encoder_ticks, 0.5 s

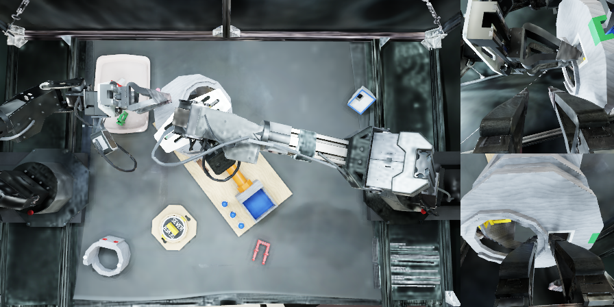R joints -12 36 -45 -10 87 -138, 152 84 198, 22 16 -96, -59 81 0, 13. L joints 54 -13 53 -110 61 -126, 177 123 254, -3 -100 -7, 17 7 -98, 24. Camera 7 6 846, 10 -2 -99, 0 -100 2
1917,2458,1537,1930,3033,482,13,2664,1905,2651,791,2741,618,24

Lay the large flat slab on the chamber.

1919,2476,1531,1930,3036,482,0,2664,1905,2652,791,2741,618,25
